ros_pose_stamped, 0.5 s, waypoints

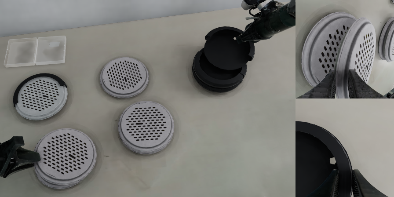R 538 -418 91, 48 16 -86, 35 -94 2, 19. L 256 208 76, 17 -66 -73, 19 -71 68, 17. Camera 7 -28 709, 50 -8 -86, -16 -99 0
right_pose: {position: {x: 0.5385, y: -0.4181, z: 0.0906}, orientation: {x: -0.948, y: -0.175, z: -0.262, w: 0.038}}
right_gripper: {position: 0.0189}
left_pose: {position: {x: 0.2560, y: 0.2078, z: 0.0757}, orientation: {x: 0.923, y: 0.121, z: 0.047, w: 0.363}}
left_gripper: {position: 0.0167}

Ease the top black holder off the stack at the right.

right_pose: {position: {x: 0.5421, y: -0.4293, z: 0.1166}, orientation: {x: -0.950, y: -0.173, z: -0.258, w: 0.035}}
right_gripper: {position: 0.0000}
left_pose: {position: {x: 0.2574, y: 0.2053, z: 0.1069}, orientation: {x: 0.920, y: 0.118, z: 0.051, w: 0.371}}
left_gripper: {position: 0.0000}
